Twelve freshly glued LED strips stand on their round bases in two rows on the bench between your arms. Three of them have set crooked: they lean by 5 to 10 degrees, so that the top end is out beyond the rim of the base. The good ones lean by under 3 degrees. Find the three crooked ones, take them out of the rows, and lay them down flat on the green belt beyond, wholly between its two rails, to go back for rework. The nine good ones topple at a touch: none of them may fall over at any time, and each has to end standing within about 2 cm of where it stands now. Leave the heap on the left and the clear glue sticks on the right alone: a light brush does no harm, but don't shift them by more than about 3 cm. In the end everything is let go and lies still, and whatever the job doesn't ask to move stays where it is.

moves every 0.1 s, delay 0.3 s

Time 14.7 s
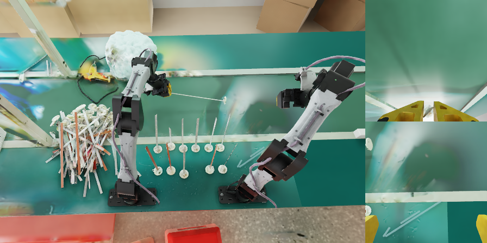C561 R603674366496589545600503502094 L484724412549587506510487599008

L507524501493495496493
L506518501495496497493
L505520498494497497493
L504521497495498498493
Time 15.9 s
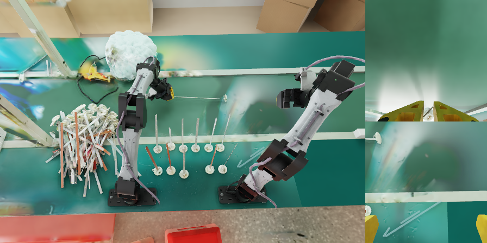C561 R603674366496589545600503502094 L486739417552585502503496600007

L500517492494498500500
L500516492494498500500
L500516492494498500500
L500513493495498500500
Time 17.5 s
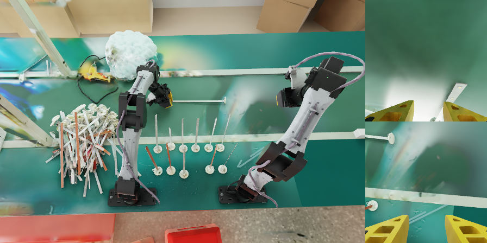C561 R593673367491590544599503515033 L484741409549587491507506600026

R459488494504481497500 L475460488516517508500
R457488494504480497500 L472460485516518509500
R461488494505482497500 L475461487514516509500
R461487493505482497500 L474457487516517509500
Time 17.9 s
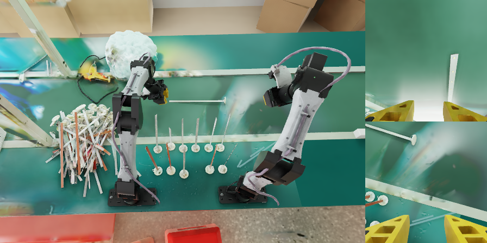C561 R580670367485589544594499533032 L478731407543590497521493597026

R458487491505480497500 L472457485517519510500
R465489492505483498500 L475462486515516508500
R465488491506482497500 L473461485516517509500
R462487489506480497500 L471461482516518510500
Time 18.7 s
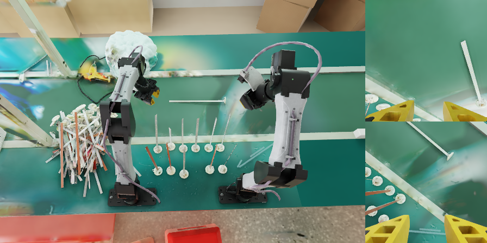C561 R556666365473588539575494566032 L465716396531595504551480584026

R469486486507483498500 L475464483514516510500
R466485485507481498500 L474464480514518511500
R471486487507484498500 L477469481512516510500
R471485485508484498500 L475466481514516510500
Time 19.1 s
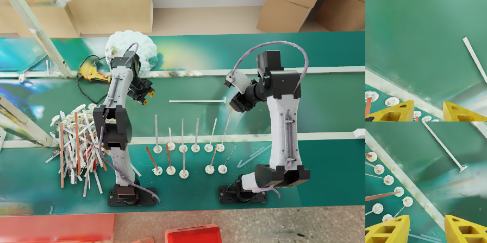C561 R545665362467587536562492578032 L460709392525596510564476573026

R468484483508482498500 L474466479514517511500
R472484484508484499500 L477470480512515510500
R471484483508484499500 L477467479513517511500
R468486482508482499500 L476467477513518512500
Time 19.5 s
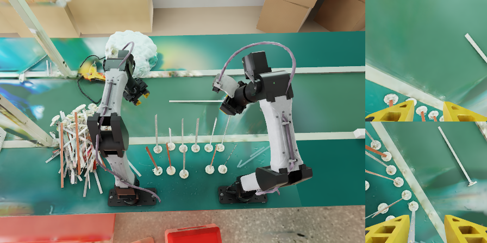C561 R534664358462587531546489588032 L454702387520597516575475561026

R473486484508484499500 L478471479512515511500
R472488485508484499500 L477469478513516512500
R468490486508482499500 L477469475513517513500
R472491489507485500500 L480473479512515511500
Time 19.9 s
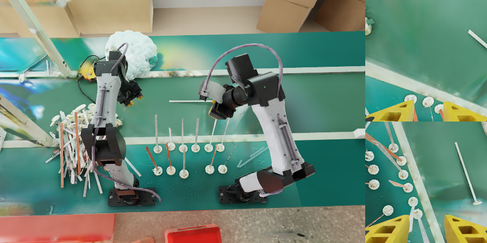C561 R523663353457587526528486595032 L448695381515596523585476547026

R470494492507484499500 L480471477512516512500
R466496491507482498500 L479470475513517513500
R471496493506485499500 L482475477511515512500
R470498493506485499500 L483473476511515513500
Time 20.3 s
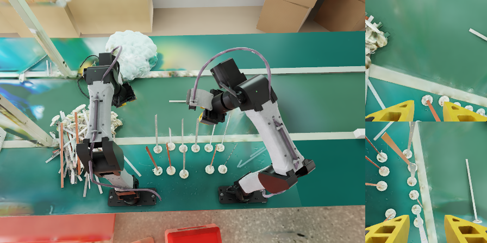C561 R513662347454586521511482598032 L443688375510594531592479532026

R470498492507485499500 L485475477511515513500
R469499491507484500500 L484477477510514513500
R475500494506486500500 L487480480509512511500
R480500495505489499500 L491484484507510509500
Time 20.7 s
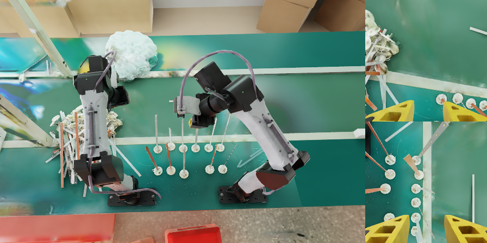C561 R503664343453587514493480598032 L438681370507592540597485518026

R483501496504490499500 L493488487505508507500
R484500497505492500500 L495489489504506506500
R487498498505493501500 L495490489504504505500
R489498497504494501500 L496489489504504505500
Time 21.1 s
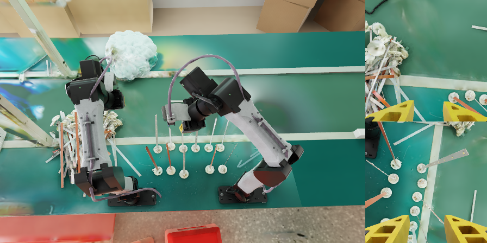C561 R495666340453588510479479595032 L435677366504589546599492507026

R490500498503494500500 L495489489505503505500
R489501498503494499500 L496489490505503505500
R489501498503494499500 L496489490504503504500
R491499499503496500500 L496490492504502504500
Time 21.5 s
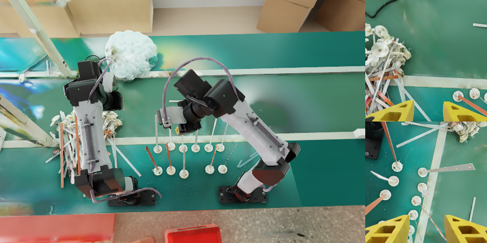C561 R492666338452588508474477594032 L434676365503589546600495503026

R495496501503497501500 L496491493504502503500
R496495501503498502500 L497491493504501503500
R496494502503498502500 L498491493504501503500
R496495501503498502500 L499491493504501503500
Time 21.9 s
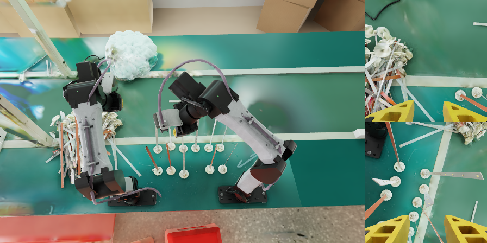C561 R489668337454589506470478593032 L433676364502588547600497501026

R497495501503498502500 L498491493503501503500
R497495501503499502500 L498492495503501502500
R499496500 L498496497
R499497500 L499498499
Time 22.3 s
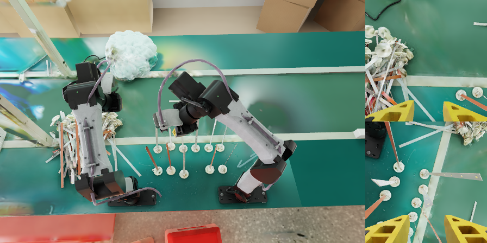C561 R489668337454588507469477592032 L433675363502588548600497501026

R500497500
R501497500
R501497500
R501497499
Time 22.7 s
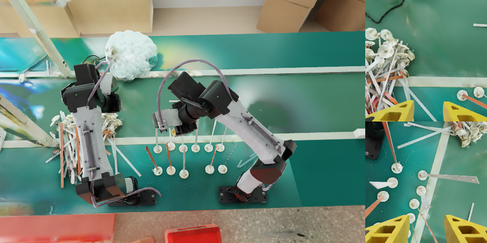C561 R488668338453588508468475592032 L433674362501587550600499500026

R501497499
R501498499
R501498499
R501498499
R501498499
R501498499
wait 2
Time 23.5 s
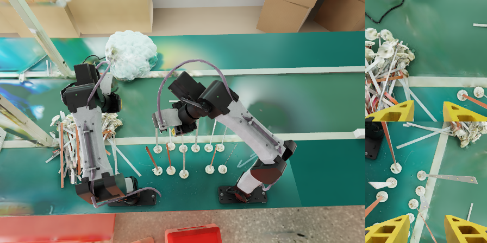C561 R488667338453588508469474591032 L433674362501587550600499500026

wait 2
R497509501497499497500
R495518502495499494500
R493525503494499493500
R492531504493499491500
R494531503493499491500
R495531503493499491500
R497527502493500492500
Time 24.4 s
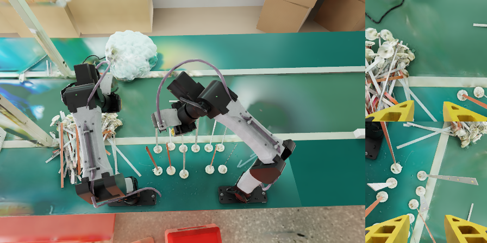C561 R488668338453588507468475592032 L433674362501587550600499500026

R498524501494500493500
R499522500495500493500
R499521500495500494500
R499521500495500494468
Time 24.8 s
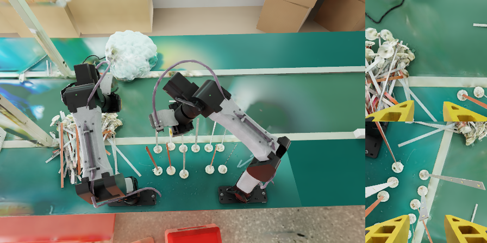C561 R486671339456590505467478592032 L433674362501587550600499500026

R500521501495500494468
R499516501496500495490
R499516501496500495493
R499515501496500495493
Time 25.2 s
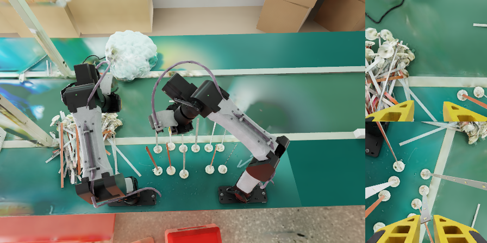C561 R486673338457590504467480592010 L433674362501587550600499500026

R499515501496500495493
R499510501496500495493
R500505501496500495493
R499495502497500496493
R500485501498500497493
R500485501
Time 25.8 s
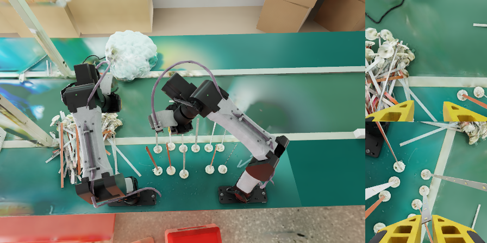C561 R486673339457590504466480592008 L433674362501587550600499500026

R499487502
R499490502502500502493
R500491501
R499491501
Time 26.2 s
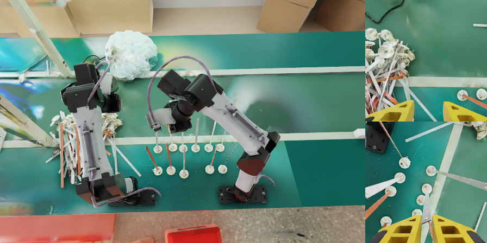C561 R486672338463593500465486593008 L433674362501587550600499500026

R500492501
R500493501
R500496500
R500497500
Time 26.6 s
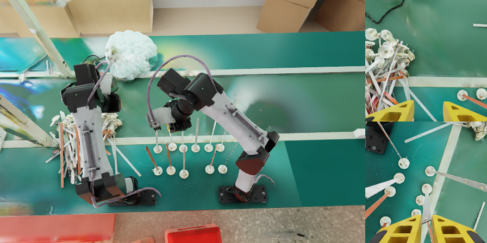C561 R486671339463593500465486593008 L433674362501587550600499500026

hold
hold
hold
R501498504499505502493
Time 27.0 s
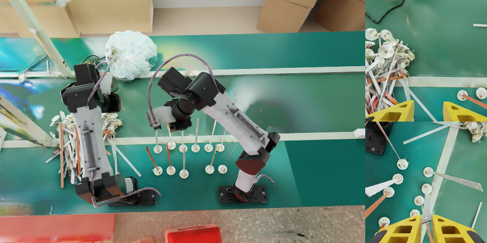C561 R486669339461592501465484593008 L433674362501587550600499500026

R502496508499510504493
R504494513497517506493
R506491516496522507493
R510491518494526507493
R511489518493527508493
R512489518492528509493
R513488518491528509493
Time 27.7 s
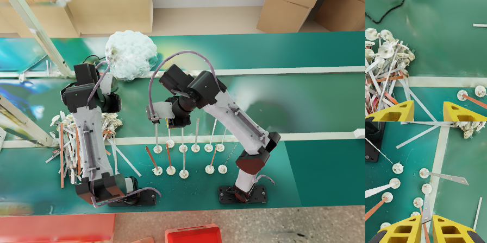C561 R486668343459591504479486597008 L433674362501587550600499500026

R513489517490527509493
R512490516489527510493
R512491516489526510493
R512493516489526510493
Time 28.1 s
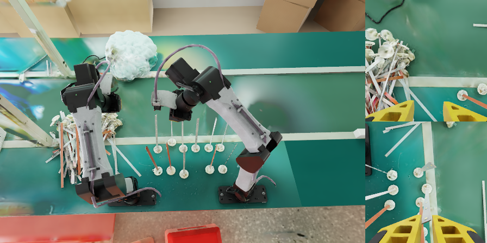C561 R489668350457590509506493600008 L433674362501587550600499500026

R512495516488526510493
R513498515488526510493
R514501514487526509493
R516505513486525508493
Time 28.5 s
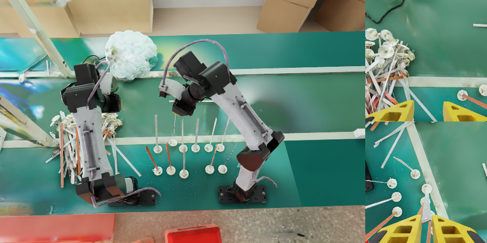C561 R493667356454588511532505594008 L433674362501587550600499500026

R517504512486525508493
R518505512486525508493
R518505511487525508493
R518505511487525508493
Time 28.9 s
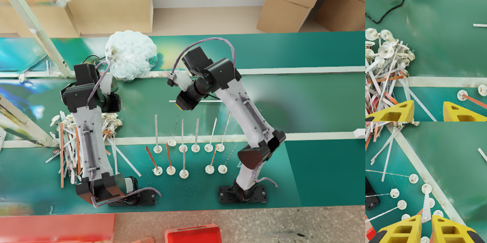C561 R497668362453587513555518582008 L433674362501587550600499500026

R519504510487525508493
R519503510487525508493
R519504509487525508493
R519506509487525508493
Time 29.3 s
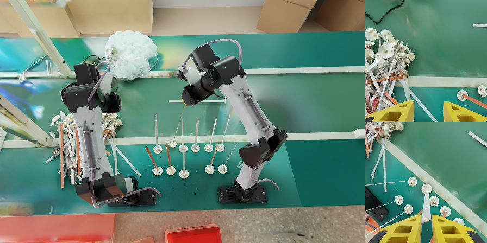C561 R503671367453587513573530562008 L433674362501587550600499500026

R519507509486525508493
R519507508486525507493
R518508507486525507493
R517512507485525507493
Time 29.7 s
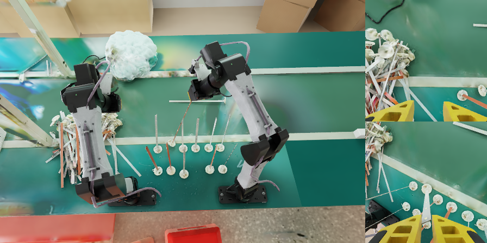C561 R509674371452587514584540537008 L433674362501587550600499500026

R517514507484525507493
R517513508484525507493
R516514507484525507493
R516517507483524507493
